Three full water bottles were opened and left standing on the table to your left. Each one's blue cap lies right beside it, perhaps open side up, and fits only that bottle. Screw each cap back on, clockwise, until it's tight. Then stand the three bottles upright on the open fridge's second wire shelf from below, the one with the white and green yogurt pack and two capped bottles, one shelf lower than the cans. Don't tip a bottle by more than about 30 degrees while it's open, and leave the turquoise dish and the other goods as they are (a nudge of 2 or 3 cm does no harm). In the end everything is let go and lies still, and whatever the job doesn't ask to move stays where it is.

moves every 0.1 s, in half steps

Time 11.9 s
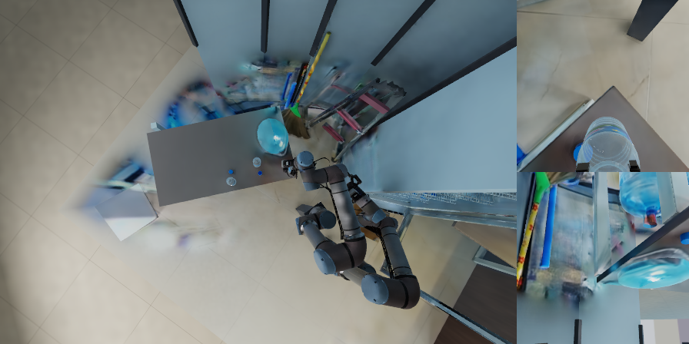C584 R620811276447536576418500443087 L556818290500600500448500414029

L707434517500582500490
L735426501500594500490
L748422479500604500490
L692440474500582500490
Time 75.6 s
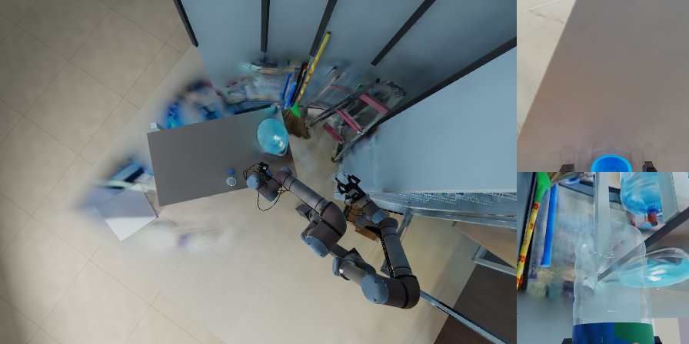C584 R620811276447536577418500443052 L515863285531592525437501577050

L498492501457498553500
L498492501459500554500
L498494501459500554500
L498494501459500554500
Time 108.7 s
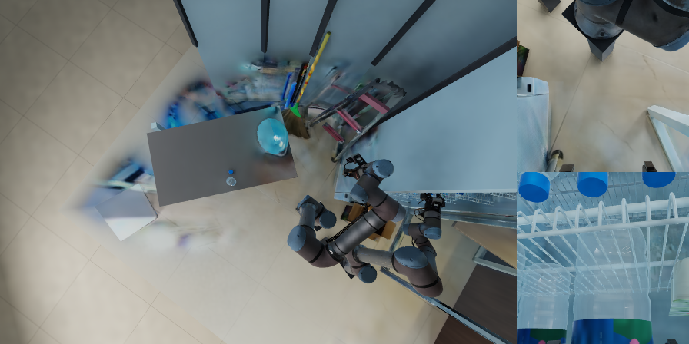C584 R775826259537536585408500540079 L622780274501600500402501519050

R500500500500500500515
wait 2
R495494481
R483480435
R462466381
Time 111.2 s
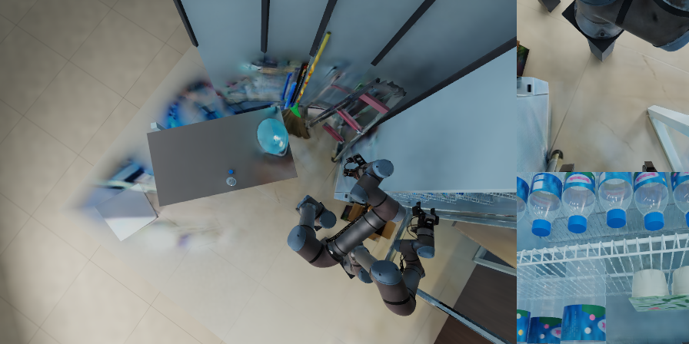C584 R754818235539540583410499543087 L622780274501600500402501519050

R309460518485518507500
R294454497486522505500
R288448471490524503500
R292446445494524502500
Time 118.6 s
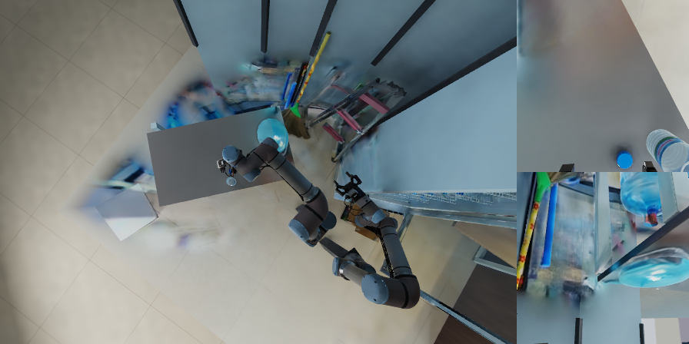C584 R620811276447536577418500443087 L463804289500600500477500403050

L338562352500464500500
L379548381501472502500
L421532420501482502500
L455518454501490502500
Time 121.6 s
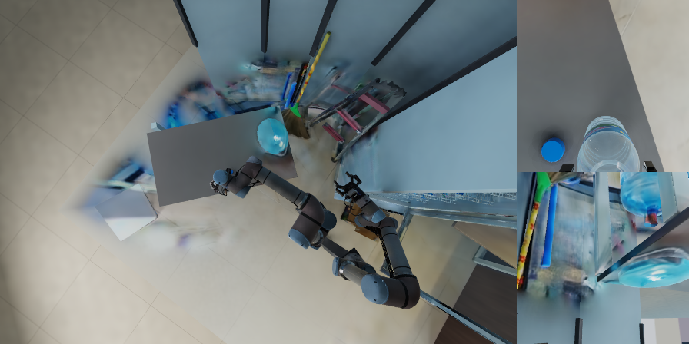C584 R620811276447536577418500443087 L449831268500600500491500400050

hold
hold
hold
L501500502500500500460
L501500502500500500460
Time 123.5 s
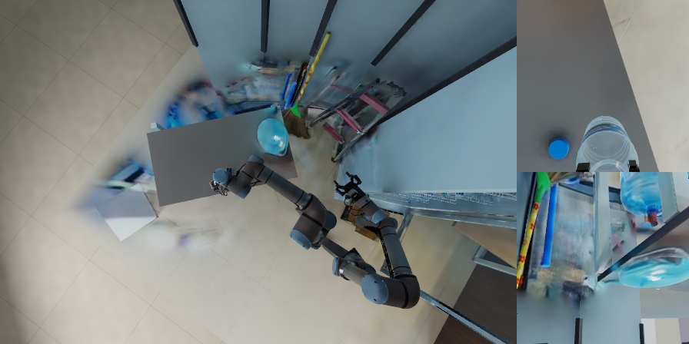C584 R620811276447536577418500443087 L451821268500600500491500400028

L500496500
hold
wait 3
L506498508
L526490531499506498490
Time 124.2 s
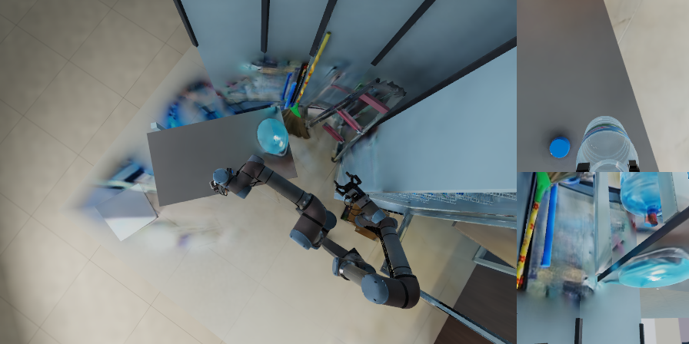C584 R620811276447536577418500443087 L452820268500600500491500400028

L560478565499514498490
L603464602499524498490
L654450639499534498490
L705438665500544500490
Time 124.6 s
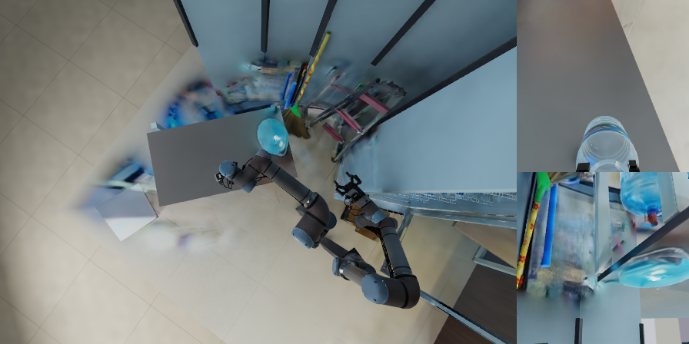C584 R620811276447536577418500443087 L462816279500600500482500402028

L672450633500536500490
L708444640500544500490
L748438640500550500490
L707450609499542498490
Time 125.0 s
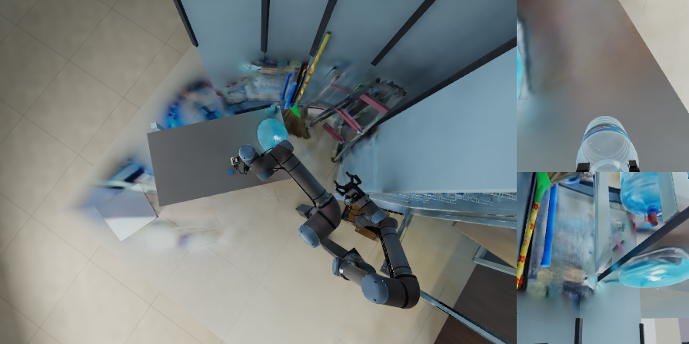C584 R620811276447536577418500443087 L487808297500600501464500407028

L752444609499550498490
L690460574499538498490
L740454573499548498490
L786450561500558500490
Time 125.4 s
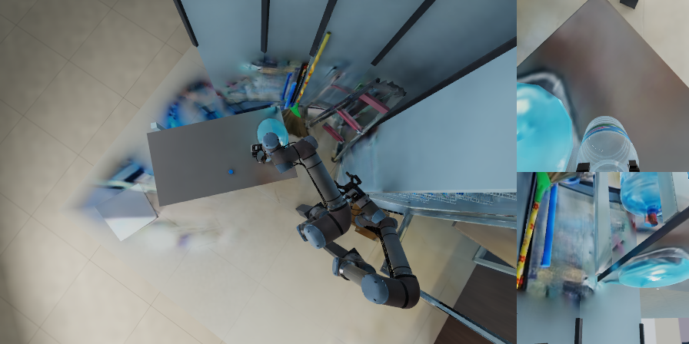C584 R620811276447536577418500443087 L514802309500600500447500415028

L738460544500548500490
L777460527500558500490
L704472510498542501490
L740472490498552501490
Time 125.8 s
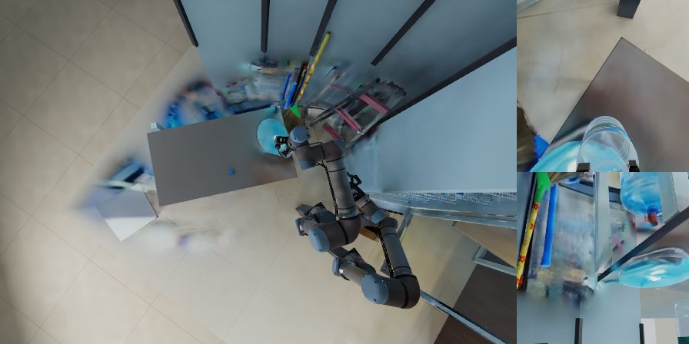C584 R620811276447536577418500443087 L545797313500600501430501429028

L767472464498560501490
L717480464497550500490
L736484440499558498490
L735490415499564498490
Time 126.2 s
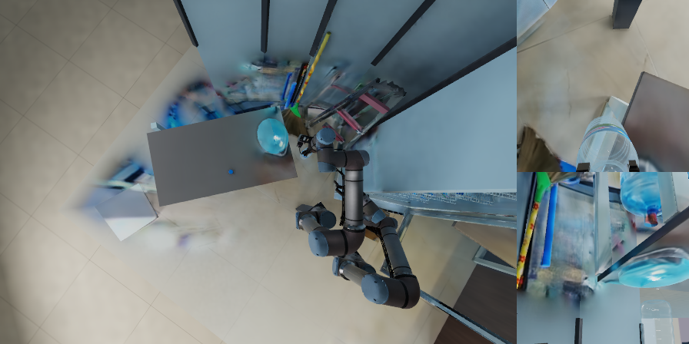C584 R620811276447536577418500443087 L574793309500600501416500446028

L741494391500572500490
L687498405500558500490
L671506391498558501490
L651512384498558501490
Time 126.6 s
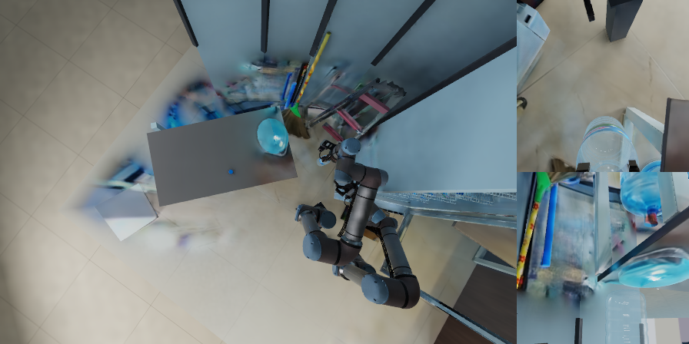C584 R620811276447536577418500443087 L599793298500600501405501470028

L641518374498560501490
L625522371498558501490
L603524378498554501490
L580526394498548501490
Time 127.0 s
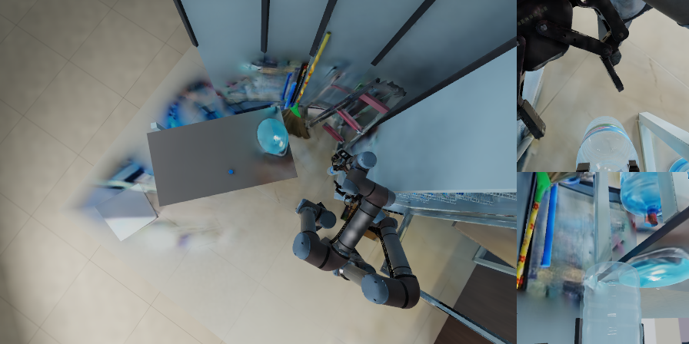C584 R620811276447536577418500443087 L615794283500600501400500494028

L557524413498540501490
L538520438498528501490
L522514460498518501490
L513510477500510500490
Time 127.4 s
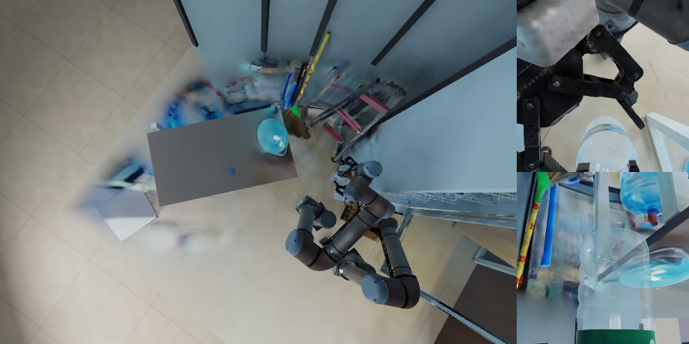C584 R620811276447536577418500443087 L621796274500600500400500507028

L506506488
L502504493
L500504497
hold
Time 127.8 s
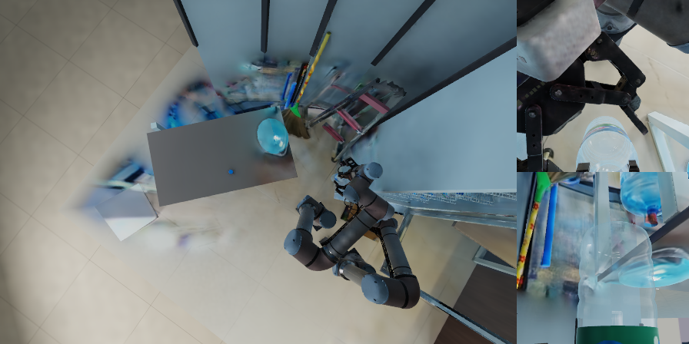C584 R620811276447536577418500443087 L622797273500600501400500509028

hold
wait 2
R502500499500500500460
R503500500500500500460
R503500500500500500460
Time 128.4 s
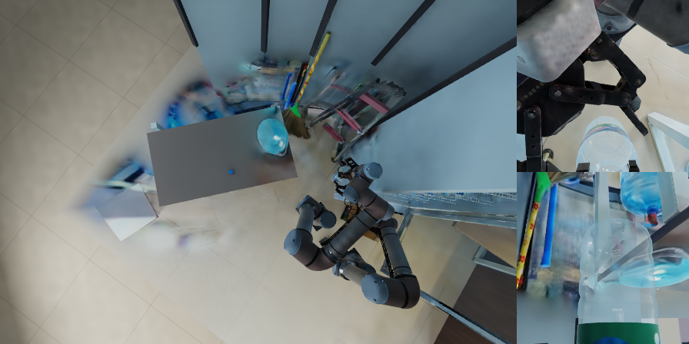C584 R620811276447536577418500443081 L622797273500600500400500509028

hold
R502500499500500500460
R502500499500500500460
R503500500500500500460
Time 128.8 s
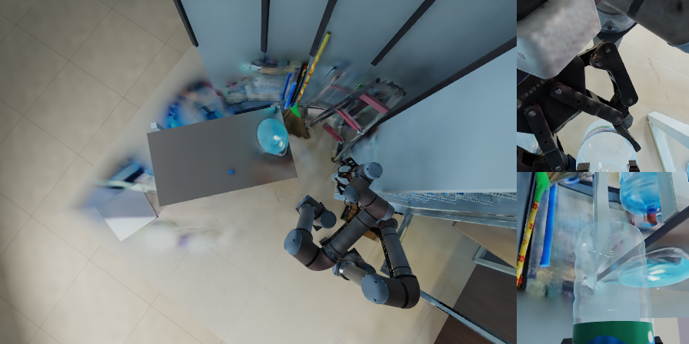C584 R620811276447536577418500443053 L622797273501600500400500509028

R503500500500500500460
R503500500500500500460
hold
L499498498498500501522
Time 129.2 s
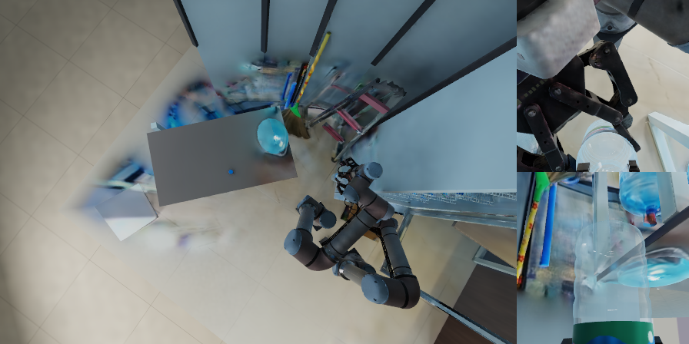C584 R620811276446536577418500443053 L622797273501600500400501509028

L499496498498500501522
L499472498498500501522
L499446498500500500522
L478404501500500500520
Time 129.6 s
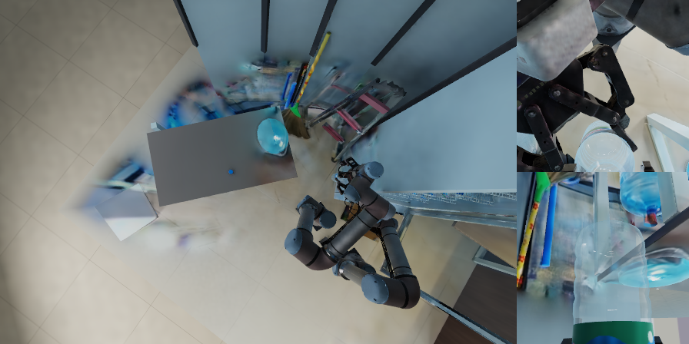C584 R620811276447536577418500443053 L622795273500600500400500509048

L457372503
L460390503
L466420501
L478452501
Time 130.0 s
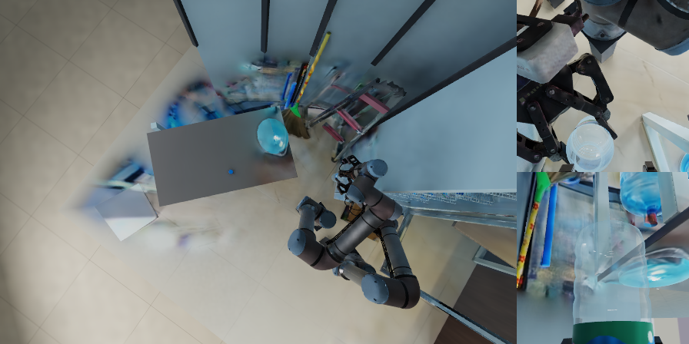C584 R620811276447536577418500443053 L617782274500600500400500509050

L487476500
L494488499
L497494500
hold
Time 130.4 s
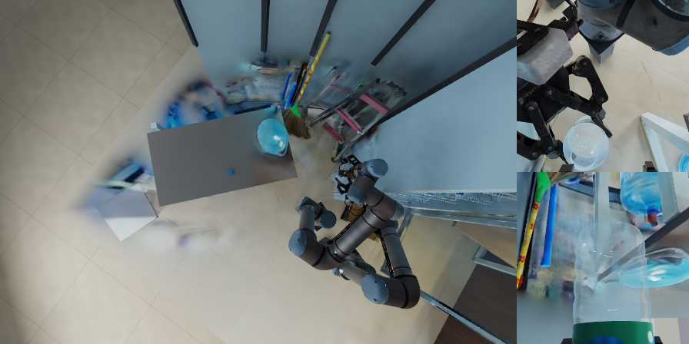C584 R620811276447536577418500443053 L616780274500600500400500509050

hold
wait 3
L499500506
L496502521500492500500
L488502544500484500500
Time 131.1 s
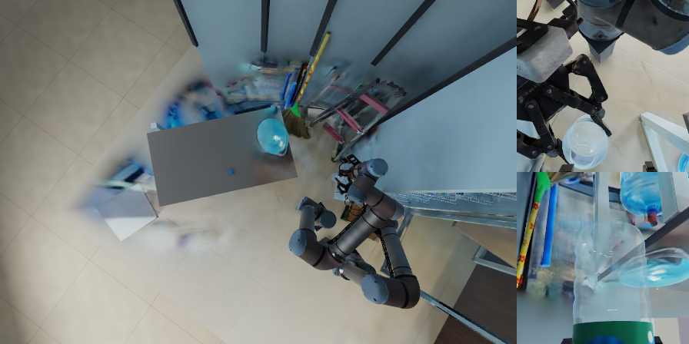C584 R620811276447536577418500443053 L616780274500600500400500508050

L476504574500474500500
L459506604500462500500
L436512637500452500500
L404522664500442500500
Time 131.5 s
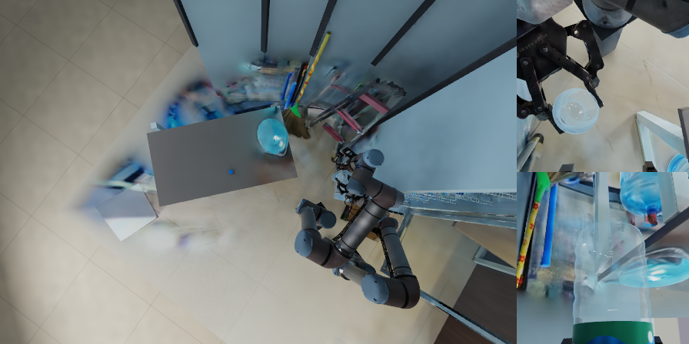C584 R620811276447536577418500443053 L612780286500600500400500494050

L366534686500434500500
L320552699500426500500
L346544654500442500500
L304560652500438500500
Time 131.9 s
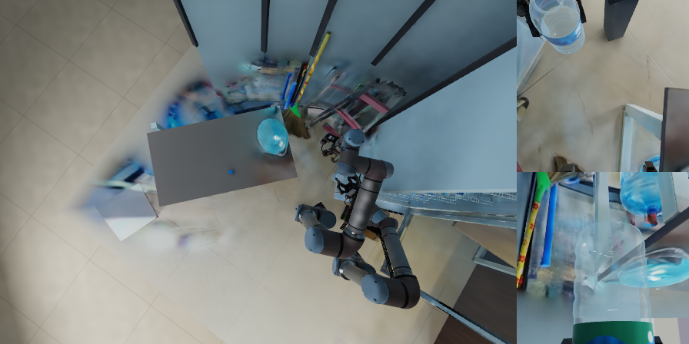C584 R620811276447536577418500443053 L595785308500600499405500467050

L260576647500434500500
L298564612500446500500
L246584606501438502500
L305566571501454502500
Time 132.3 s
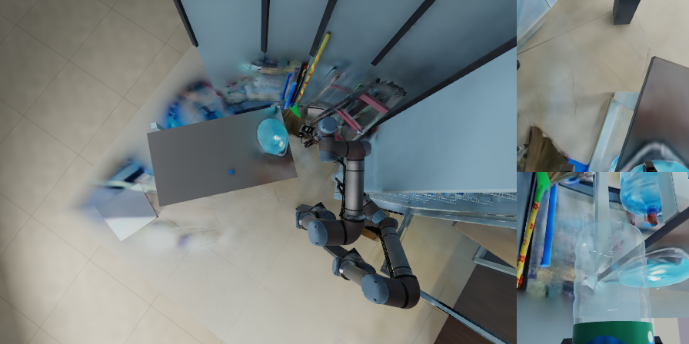C584 R620811276447536577418500443053 L569793323500600499416500445050

L247590561501444502500
L304570540500458500500
L238598527502446499500
L296576513502460499500
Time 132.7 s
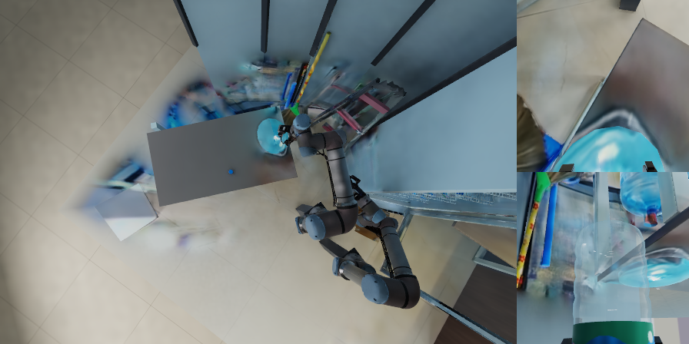C584 R620811276447536577418500443053 L542803329500600500429500430050

L233604493502448499500
L292582488500460500500
L233610460500450500500
L295586463500462500500
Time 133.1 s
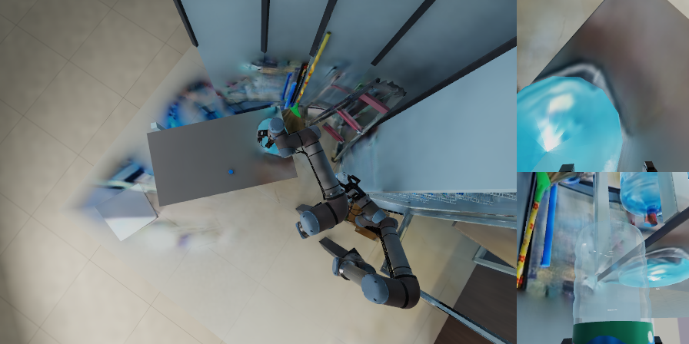C584 R620811276447536577418500443053 L514814328500600500444500417050

L244614429500452500500
L304588438500464500500
L261614406500456500500
L319588422500466500500
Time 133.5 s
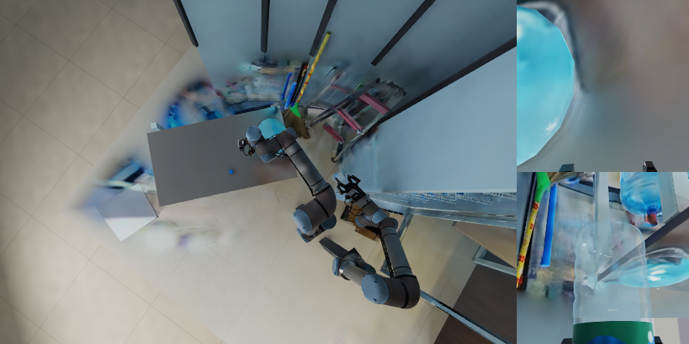C584 R620811276447536577418500443053 L487826320500600500459500409050

L286610389500460500500
L341584410500468500500
L316602382500464500500
L310612361500462500500
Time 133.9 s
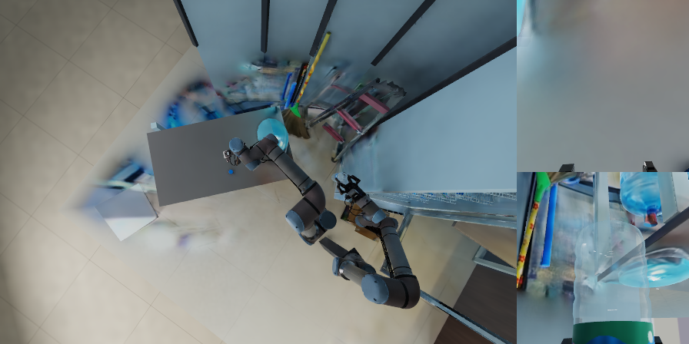C584 R620811276447536577418500443053 L465838308500600500473500404050

L348590384500468500500
L353592378500468500500
L376580388500472500500
L401566407500478500500
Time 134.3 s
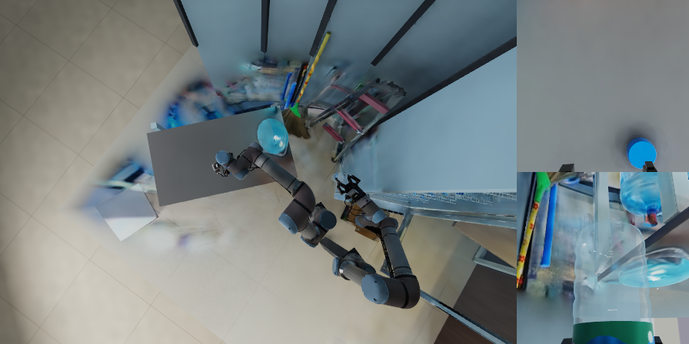C584 R620811276447536577418500443053 L447849293500600500486500401050

L432546434500486500500
L458530459500492500500
L477516477
L489508489
